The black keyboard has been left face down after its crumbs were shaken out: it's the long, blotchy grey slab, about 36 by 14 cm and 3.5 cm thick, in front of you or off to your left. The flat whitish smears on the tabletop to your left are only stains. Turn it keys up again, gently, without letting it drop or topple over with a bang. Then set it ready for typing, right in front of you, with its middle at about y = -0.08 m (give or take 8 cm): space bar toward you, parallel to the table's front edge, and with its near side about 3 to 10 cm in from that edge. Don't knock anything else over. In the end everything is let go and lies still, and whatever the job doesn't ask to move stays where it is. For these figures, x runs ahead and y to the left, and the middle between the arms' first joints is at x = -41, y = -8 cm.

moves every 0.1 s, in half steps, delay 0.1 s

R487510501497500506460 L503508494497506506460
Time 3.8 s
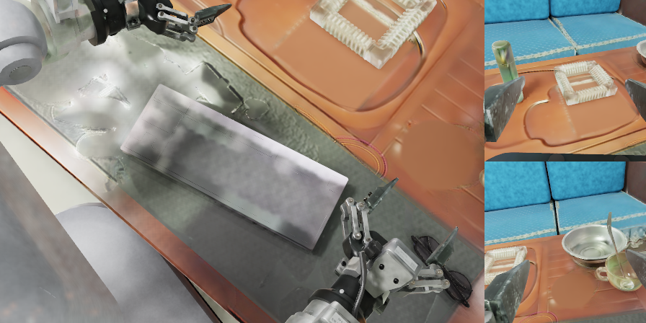C572 R555674299564526573575502434089e445650176 L489677378582529550552501415088e349652295

R476518504497498511460 L507518490494510511460
R457528508496498518460e514486475 L513522487491516517460
R446536508491498523460e520484472 L516528482490522521460e496506574
R436540512490494524460 L519528482490524524460e500506589
R438538513491496525463 L519532479488524525462
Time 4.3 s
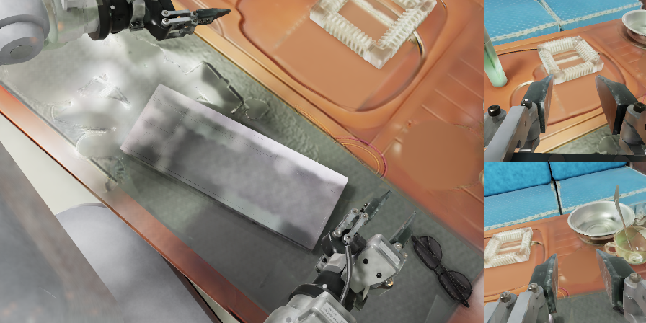C572 R547681299559538572575509434030e446648173 L491685373582545536540500408031e348652306

R440540511493498527478 L520532478487524524477
R439538512494496525493e520496486 L519534479487524524492
R439540509493496524500e533496479 L520534480487524524500e501448684
R438542511490494524500 L520536480488526525500
R439538515491496525500 L513544485493528527500
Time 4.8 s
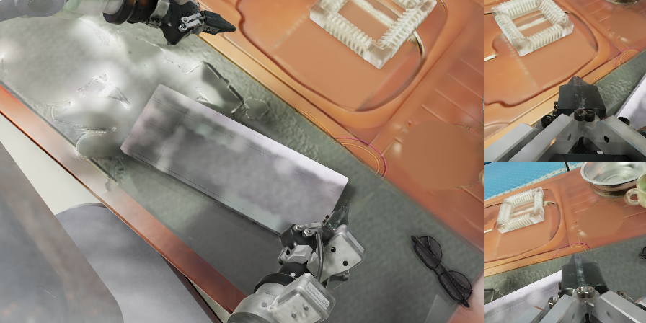C572 R532693301546556569573521435000e448648172 L496694366575565511520493402000e352648337

R443536514494498525500e523512503 L513544482490526527500
R443536514494498525500e533510499 L513544482490524527500e575406651
R440540511490494524500 L513542487490526527500
R442540512491496525500 L514542489490526527500
R442540512493498527500e568512492 L516542490490524527500
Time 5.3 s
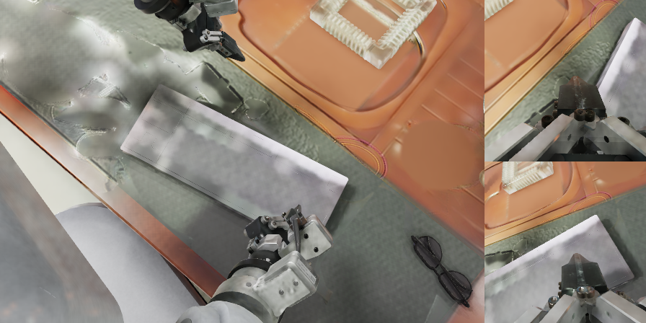C572 R516703304529570565568533434000e452651173 L499704358558580485499483402000e367626377

R442544509490496524500e581510488 L514540492491524525500
R445544509490494521500 L516540490491524525500
R443542511491494523500 L514542492490524527500e637426551
R443542511491496525500e555514510 L516542496491524528500e641434535
R445542509490496524500e555514513 L514542500493524527500
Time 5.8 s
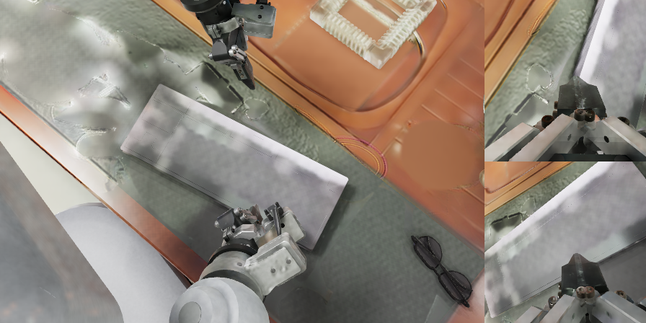C572 R501714306510580560560543432000e465654174 L502714351533588464483468407000e396610393

R452540508491496520500 L513538499493522524500
R469526508496498513500 L507528507496512516500e589470497
R473522507496498513500e537504506 L508524509498510513500
R472520505496498513500e552502505 L506522503497510514500
R480522500494498508500 L509520497496510513500
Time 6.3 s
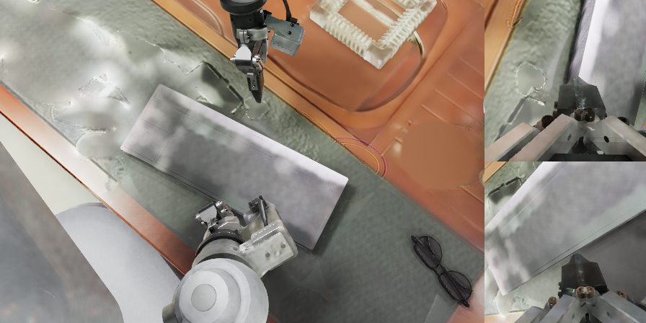C572 R490721308495583555553549431000e473657177 L504721348511588454475458413000e422603394

R480518503497498508500 L507516504497508508500e567476485
R486512503499498507500e544498502 L506512506499506507500e560468486
R489510503497500506500e559494498 L501510510500506506500
R493512499497498503500 L503510506500504506500
R487510501499498504500 L504510501500504506500e544482485
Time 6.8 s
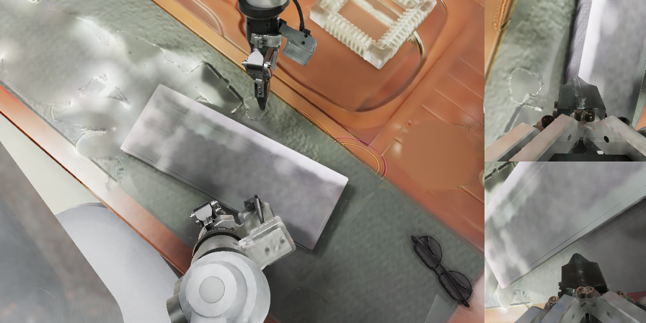C572 R486725308490584553551550430000e483656178 L506724347502587451472453416000e436600390

R489510500497498506500e542494503 L503510497497504506500e551478481
R489510503e557492503 L500510506500506506500
R499508499 L501508510
R496504499 L503502506
Re517496500 L499502504e514486494
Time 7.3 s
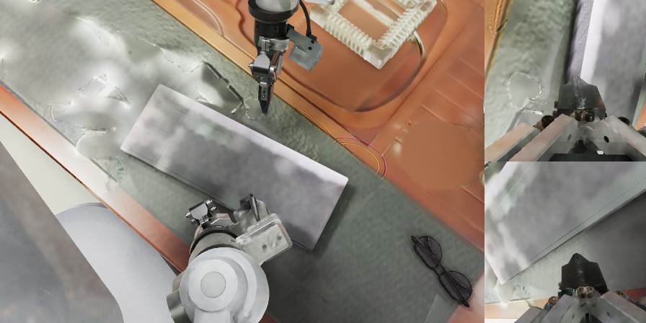C572 R484726308487585552550551430000e490656178 L507726346497586449472451418000e444598387

Re517496500 Le514486494
L500500506
hold
hold
hold
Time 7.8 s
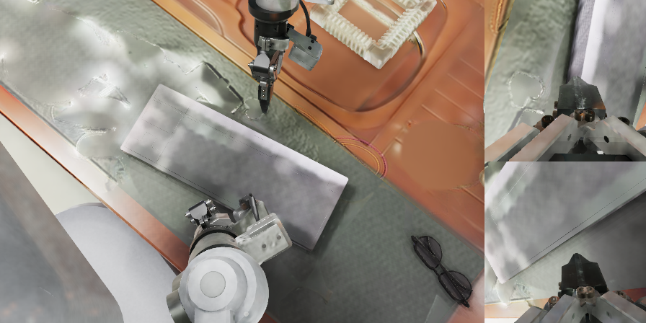C572 R483726308487585552550551430000e492655178 L506726346497586449471451418000e446597387

hold
hold
hold
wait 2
R499518504 L494518497
R497536511 L487538496
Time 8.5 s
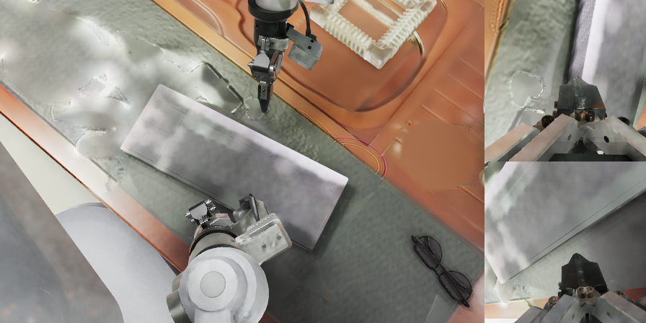C572 R484727308487584552550551430000e493655179 L507726346497586449471451418000e446597386

R496550513e528506520 L477552491
R493550515e534506523 L477556491e516524487
R501544510 L483544489e519516487
R504534513 L485536490
R506518514 L487522490
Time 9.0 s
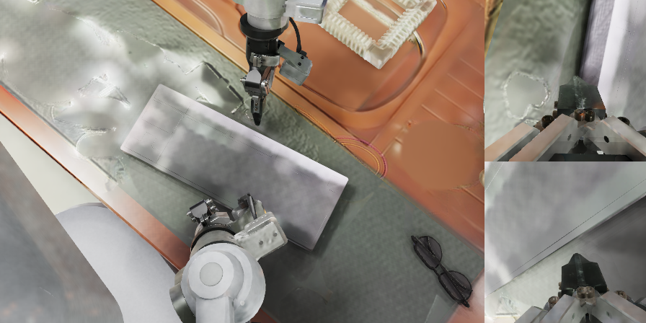C572 R483737311487585552550551430000e497657182 L503737344497586449471451418000e448601384

R504508513e527500516 L490512487
R504502513e534498515 L492504486
R510500510 L490502484e509490497
R508500511 L489500483e509486497
R511498514 L487500490
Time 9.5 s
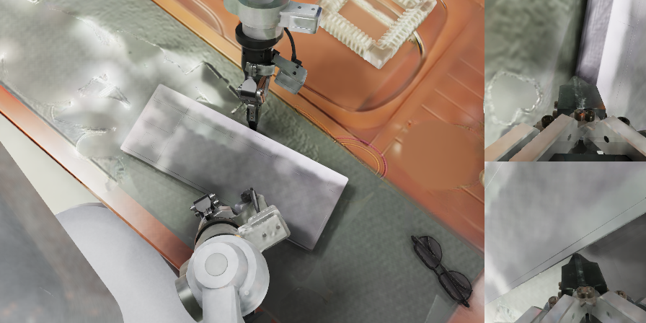C572 R484739314486585551550551430000e501657186 L502739342498586449472451418000e449602384

R515494521 L486494483
R521490527e527502521 L482492476
R524486530e531500520 L479490473
R527474527 L479478467494500503500
R527460527 L479468462493502504500e503470503
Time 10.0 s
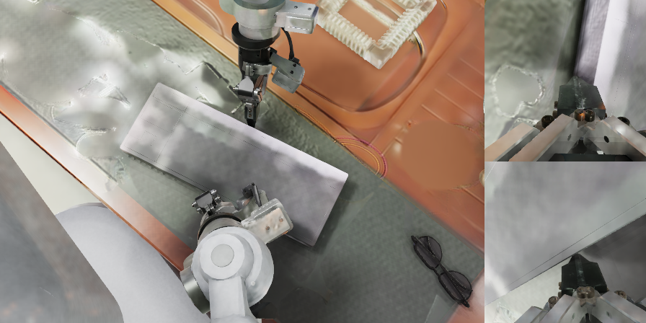C572 R484740315484586549550550429000e504657188 L501738343499588453472455416000e448599385

R524460527506502497500 L482474459491502503500e509476497
R518466533508502500500 L485488462491504503500
R517474531509502497500 L481496460491504506500
R518474530509502497500 L481496460491504506500
R518474530509504497500 L482496462490502504500
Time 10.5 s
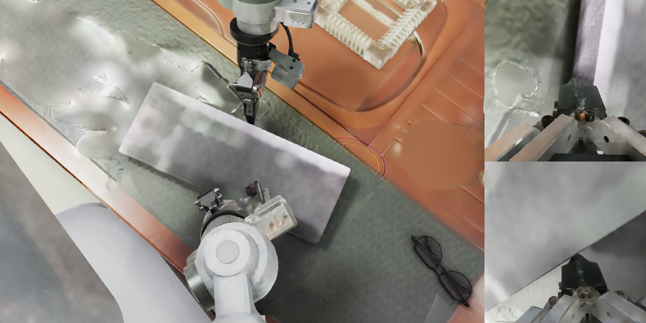C572 R485738314484586548550549429000e505657189 L501734343500588453472455415000e448595385

R518474530509504497500 L481496460490502504500
R518474530509502497500 L482496459490502504500
R518474530509502497500 L481496460490502504500
R518474530509502497500 L481496460490502504500
R524464530507498499500 L476502459491496503500
R529454530506492497500 L471506459493488504500
R536458532506488494500 L469504460493484504500
R536468532504488496500e559482526 L469498457491482503500
R535476530504486496500e568476529 L469494454491480503500
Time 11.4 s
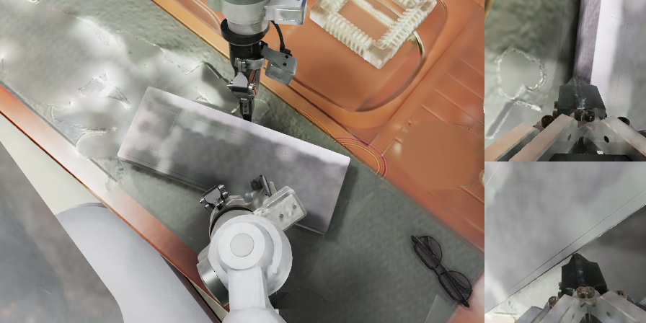C572 R486736314480587545555548432000e510656190 L500736345505589455481457412000e444594387

R538478527504484493500 L469490452489480503500e480490511
R534478529504484496500 L471488447489480503500e482488510
R529476533506484497500e556474532 L468488450490480504500
R529478536507482496500e566468536 L468488447489480503500
R532478536507480496500 L474486445489478500500
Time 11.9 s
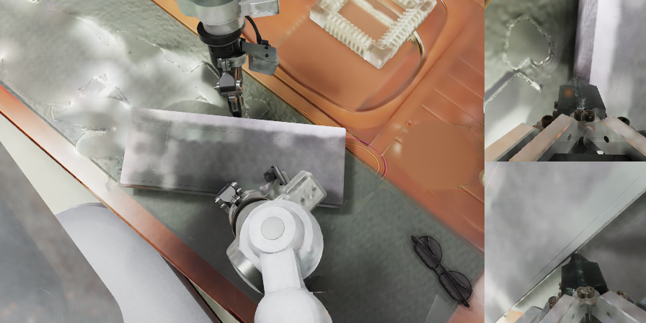C572 R491736313475589539566545440000e522650196 L496736346515590459501458409000e436593391

R528478537507480496500 L477484442489476500500
R524478538509480497500e548472537 L479482439489476500500
R517478540508478500500e558462544 L481482438489474500500
R517478540507476499500 L484482435489472500500
R517478543510474499500 L484480432487472498500
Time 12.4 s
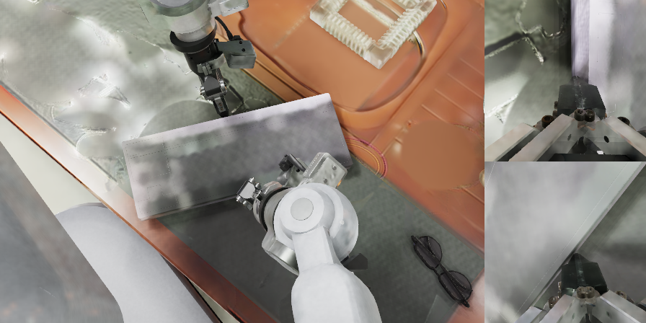C572 R498737315471590533578542454000e535642204 L491736346525591466525460412000e425593395

R512478544510472502500e576428572 L485478431489474497500
R511478545508470500500e571422581 L488478428487472496500
R511478548510470499500 L494476428487472496500e450528504
R499478554511468503500 L494478431489472497500e452530502
R490478549510466504500e537438589 L502474431492470494500
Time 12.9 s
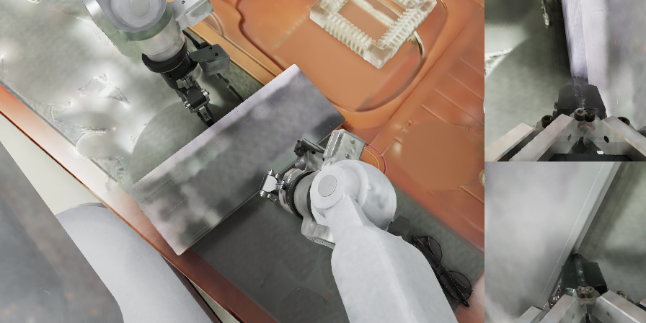C572 R506737318466590527588541475000e549627218 L485736343533591474550460423000e414596396

R484480549508466506500 L512472435492470491500
R480480551510464507500 L513470437492472491500
R471482548508464509500e510462588 L519472442493472490500
R464482543507464510500 L525472448493472490500
R460484539506464511500 L529472452496474490500
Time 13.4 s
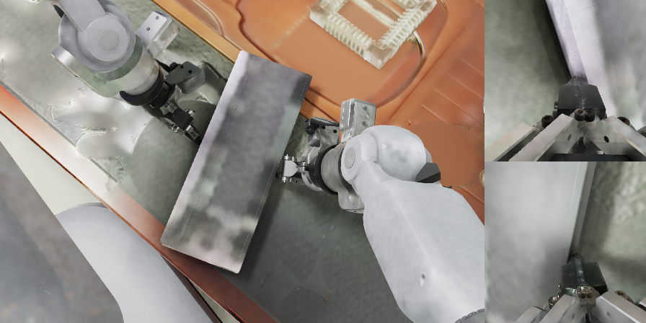C572 R511737324460589520591541501000e555615237 L481736335539591485570460441000e408603396

R454486536504466513500 L533472459497474489500
R453486532504468513500e489466592 L536472462497476489500e492542489
R452486531504468513500e486462595 L539474465497476489500e490546487
R453488524501468513500 L546472472499476487500
R452492516501468513500 L548474481502478487500
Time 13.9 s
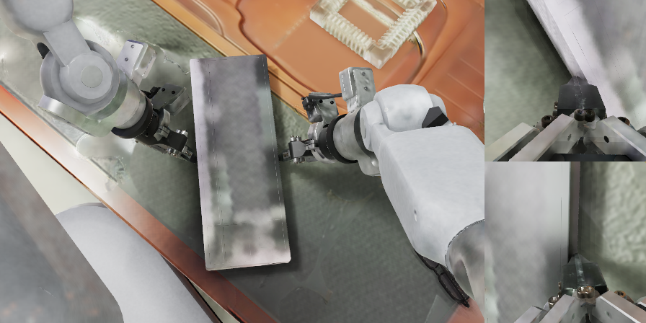C572 R512737331453588511586543525000e553609255 L479735328541591494583460460000e406613393

R449494514500470514500 L547474485502480487500
R446492514498472513500e468494570 L547476488502478487500e485552479
R446492514498474513500e467498566 L548478492502478487500e476558476
R448492509497474514500 L550476493503478486500
R450496504496474513500 L551476501504480487500
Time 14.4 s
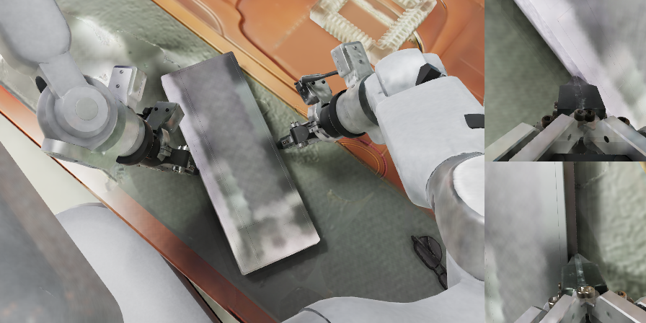C572 R511736335449586501577546544000e547607269 L481735323542591503588460476000e404625388

R448498501496476513500 L550478499503480486500
R448508498497484511500 L542488506502486487500e447560454
R449516494496492510500 L537500515503492489500e462538467
R455516488496496510500 L531502520504494490500
R458508488496496510500e489528500 L528498520504496490500
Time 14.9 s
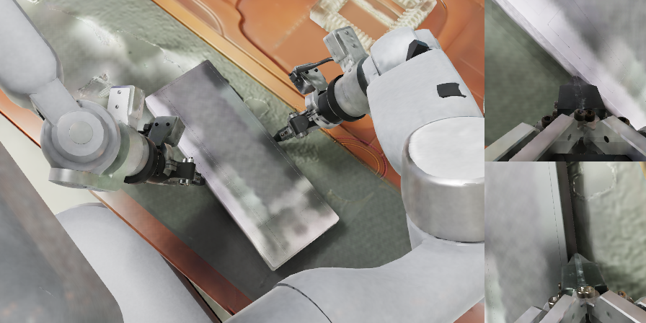C572 R510738338447585495571547552000e542610277 L483736319543590508589458484000e393639379

R462506490496496510500e490528498 L530494516504498490500e475518480
R465504495496498510500 L530494516504498490500e466524474
R467502498497498508500 L525498514503498492500
R469504500499496507500 L520500514504498493500
R500500500500500500500 L500500500500500500500
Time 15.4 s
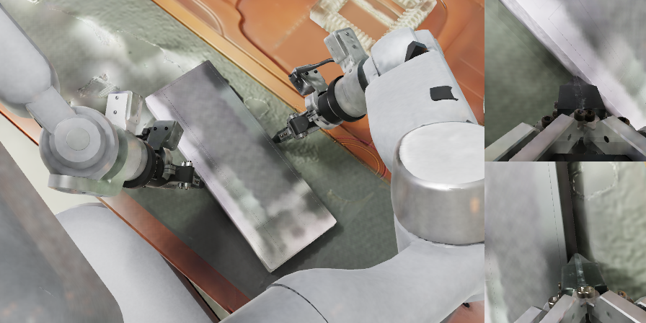C572 R509739338446584493570550552000e540613277 L483737319545589508589457485000e389642375

R500500500 L500500500500500500500
L507490507
L508490509
L507492507
L507496507
